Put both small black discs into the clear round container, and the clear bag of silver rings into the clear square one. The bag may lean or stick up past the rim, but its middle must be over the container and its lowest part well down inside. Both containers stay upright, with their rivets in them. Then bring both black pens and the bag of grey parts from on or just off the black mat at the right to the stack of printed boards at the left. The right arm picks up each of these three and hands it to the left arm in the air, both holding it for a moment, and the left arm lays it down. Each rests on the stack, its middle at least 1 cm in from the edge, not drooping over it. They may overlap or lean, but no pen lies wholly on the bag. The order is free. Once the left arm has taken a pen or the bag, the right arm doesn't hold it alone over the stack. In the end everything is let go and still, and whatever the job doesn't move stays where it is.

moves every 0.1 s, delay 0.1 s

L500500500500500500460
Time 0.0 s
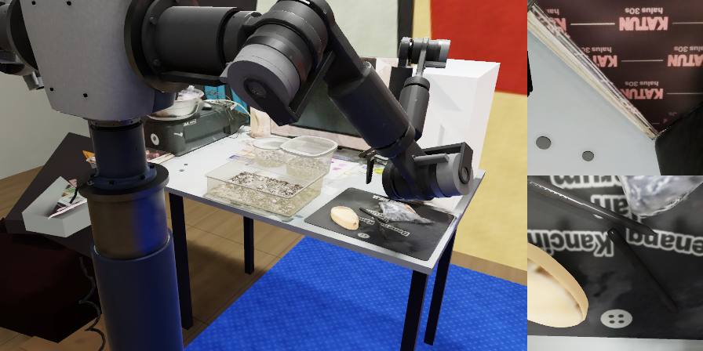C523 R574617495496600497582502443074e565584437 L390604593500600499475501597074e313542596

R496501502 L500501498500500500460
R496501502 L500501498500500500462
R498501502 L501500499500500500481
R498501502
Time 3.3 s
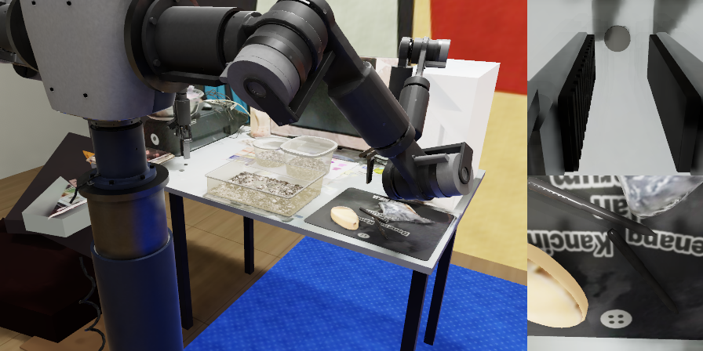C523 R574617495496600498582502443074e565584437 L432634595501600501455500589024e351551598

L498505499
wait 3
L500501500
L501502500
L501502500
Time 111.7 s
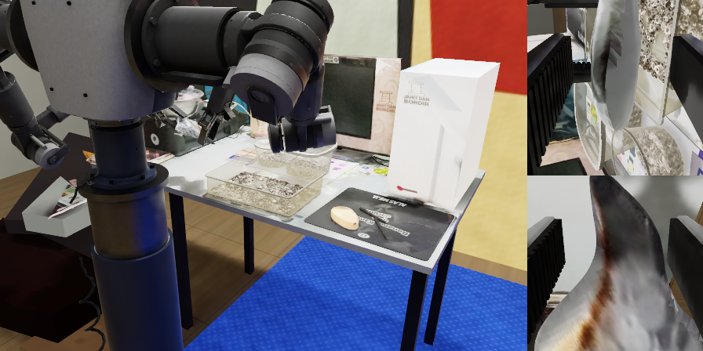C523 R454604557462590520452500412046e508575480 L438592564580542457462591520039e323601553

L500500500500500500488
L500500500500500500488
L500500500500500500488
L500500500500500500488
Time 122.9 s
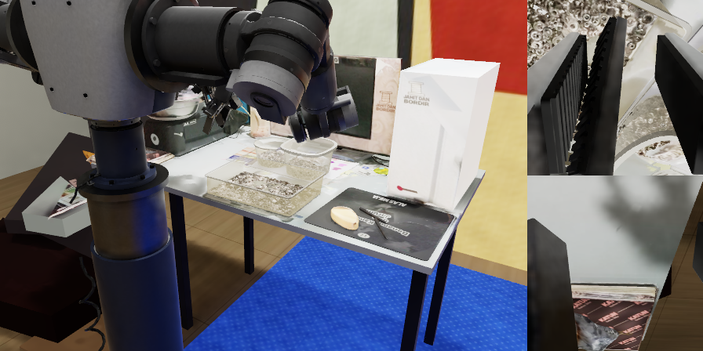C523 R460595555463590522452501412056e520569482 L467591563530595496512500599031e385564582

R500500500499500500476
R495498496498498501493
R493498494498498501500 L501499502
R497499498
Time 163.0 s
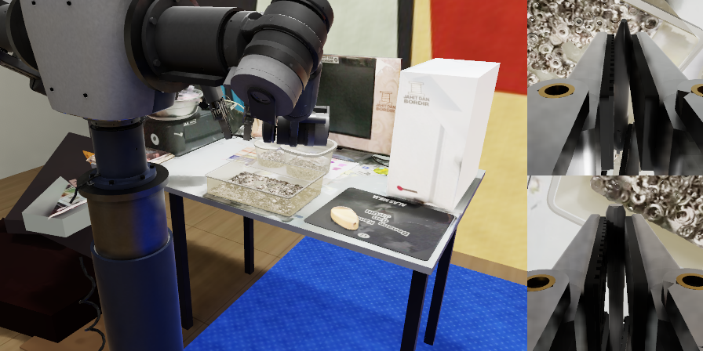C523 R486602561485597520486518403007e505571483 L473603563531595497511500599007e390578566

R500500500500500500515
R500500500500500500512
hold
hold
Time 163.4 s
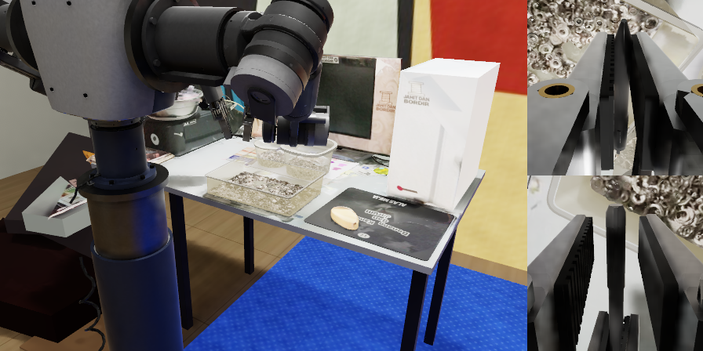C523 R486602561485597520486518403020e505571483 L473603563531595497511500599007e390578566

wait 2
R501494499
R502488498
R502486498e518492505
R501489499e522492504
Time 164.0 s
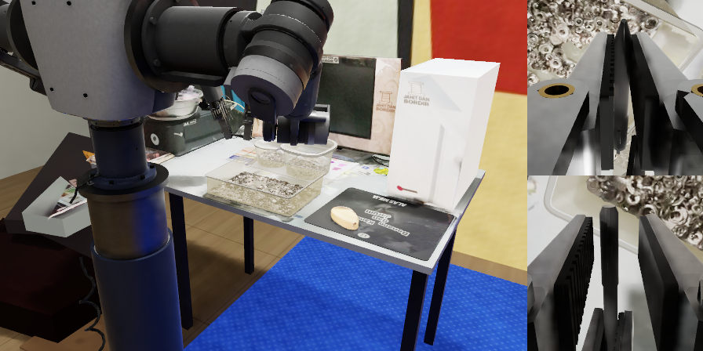C523 R484599560483597520486517403020e506570484 L473603563531595497511500599007e390578566

R506495500
R504499500
hold
hold
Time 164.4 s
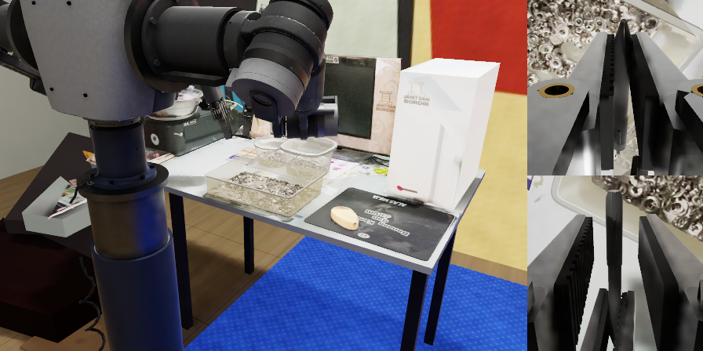C523 R486598560485597520486518403020e510568485 L473603563531595497511500599007e389579566

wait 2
L495504503499500500500e493504501
L480512511496501499500e477512505
L459522522493503498500e454522509
L438530533491503497500e433528510
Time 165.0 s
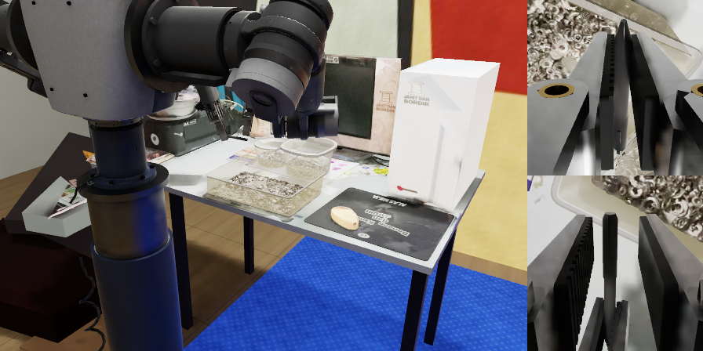C523 R486598560485597520486518403020e510568485 L465607567532594491515505599007e379583568

L420533538491502496500e415529507
L407530539493502495500e403524502
L399523538497502495500e397516496
L397514535500502495500e398506491
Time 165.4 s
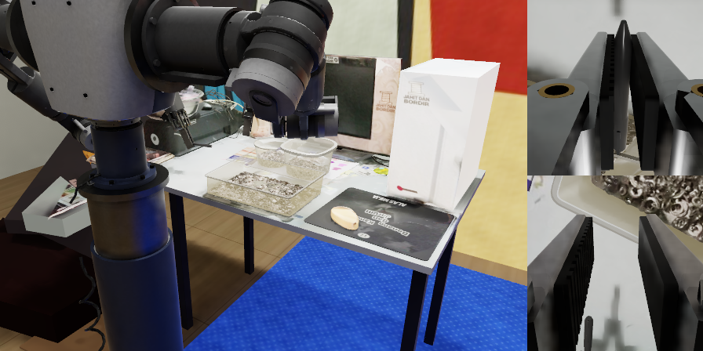C523 R486598560485597520486518403020e510568485 L430617582539589479523512596007e345591569

L403504528503502496500e406496487
L415497521505502497500e419490486
L435494515505501498500e439488487
L460496509503500500500e463491491
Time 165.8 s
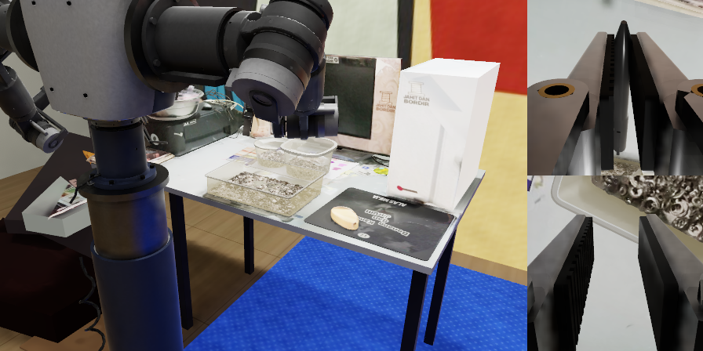C523 R486598560485597520486518403020e510568485 L397616591544588482528505596007e315590566

L483499503e485495497
L496500501
hold
hold
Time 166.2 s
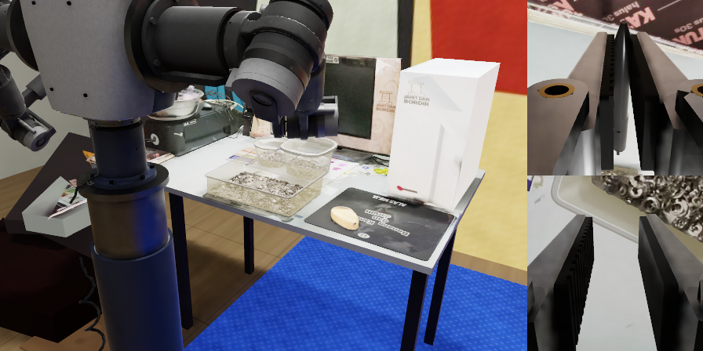C523 R486598560485597520486518403020e510568485 L393616592544588483528504596007e306589562

hold
L491510503501501499500e490501491
L474529509503502498500e472502476
L467535509503501500500e468501472
L479521503e482499485
L494506499
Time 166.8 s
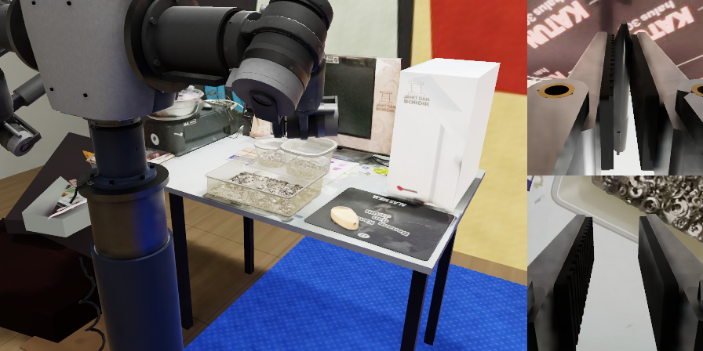C523 R486598560485597520486518403020e510568485 L384626594545588485531500595007e299589557

hold
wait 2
L500505500500500500490
L500511500
L500509499
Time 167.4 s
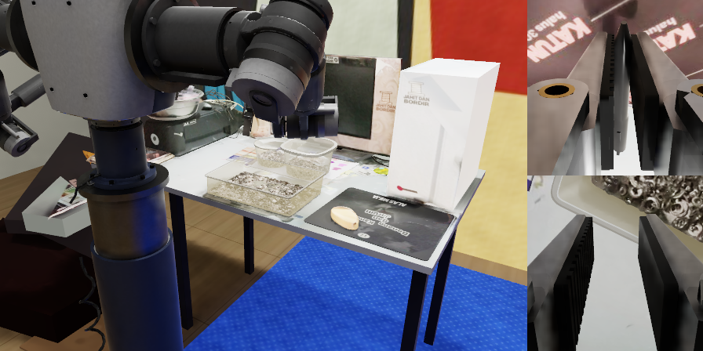C523 R486598560485597520486518403020e510568485 L384627595545588486531500595007e298589556

L500506499
L500505500
L500503499500500500514
L499501499500500500511
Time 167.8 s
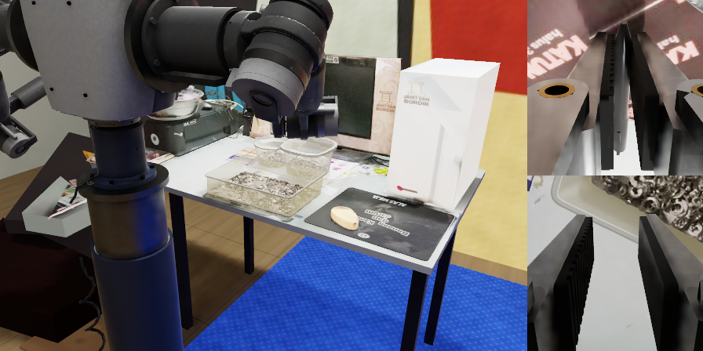C523 R486598560485597520486518403020e510568485 L384629595545588486531500595007e298590554

L500500500500500500509
hold
hold
hold
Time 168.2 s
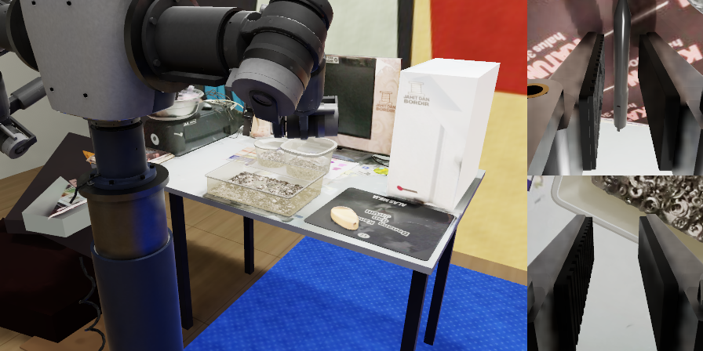C523 R486598560485597520486518403020e510568485 L384629595545588486531500595016e298590555

L500494500
L500488500
L500489501
L499488502500500500535
L498486502500500500535
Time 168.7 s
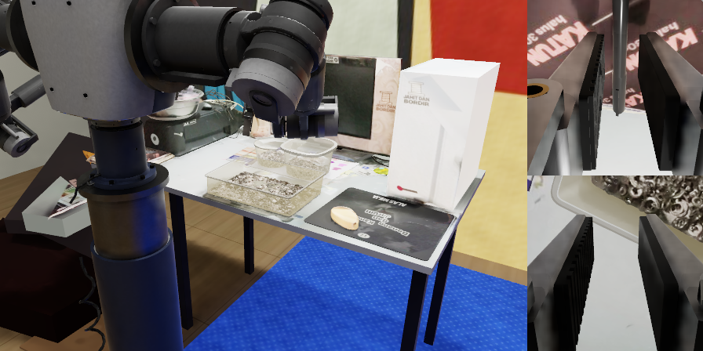C523 R486598560485597520486518403020e510568485 L384626595545588485531501595026e298589556

L498485503501500500525
L498486503501500500507
L498490502
L499495501
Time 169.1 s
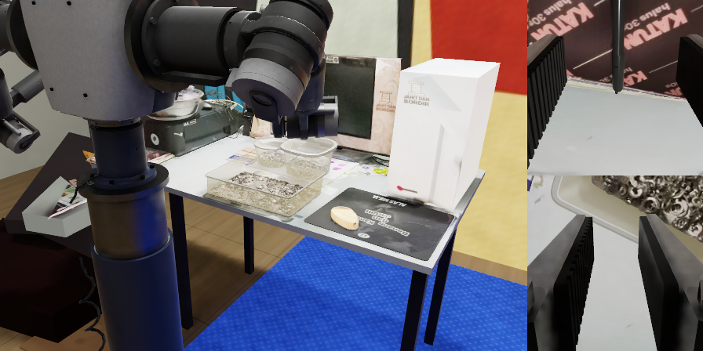C523 R486598560485597520486518403020e510568485 L383620595545588486531500595049e298587558

hold
hold
hold
hold
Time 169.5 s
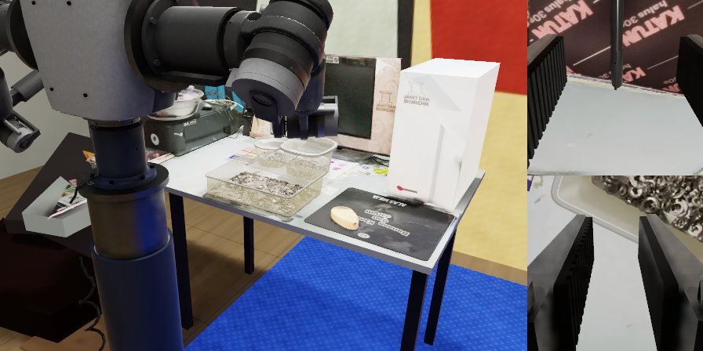C523 R486598560485597520486518403020e510568485 L383620595545588486531500595049e298587559

hold
hold
hold
hold
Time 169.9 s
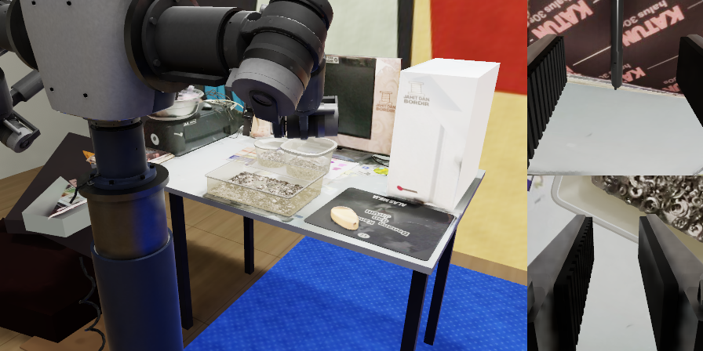C523 R486598560485597520486518403020e510568485 L383620595545588486531500595049e298587559

hold
hold
hold
hold
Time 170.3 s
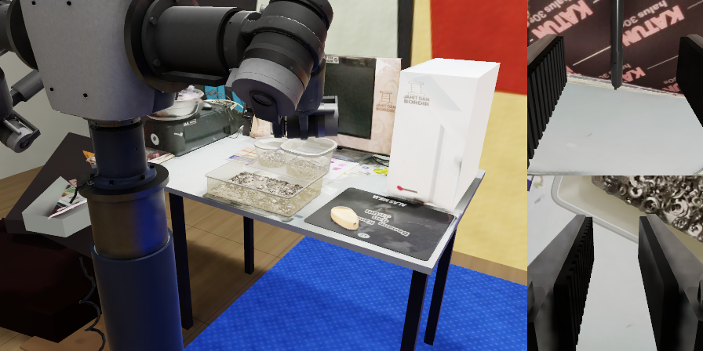C523 R486598560485597520486518403020e510568485 L383620595545588486531500595049e298587559

hold
hold
hold
hold
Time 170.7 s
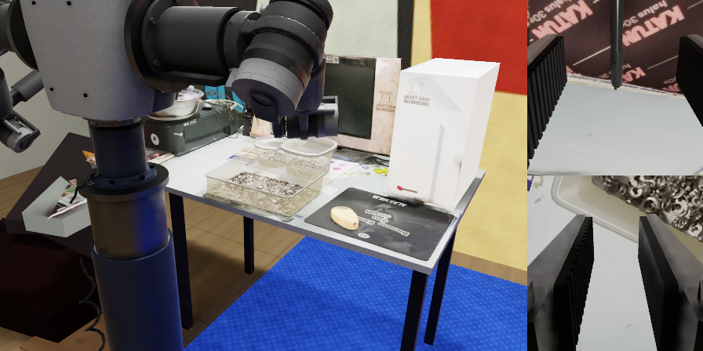C523 R486598560485597520486518403020e510568485 L383620595545588486531500595049e298587559

done
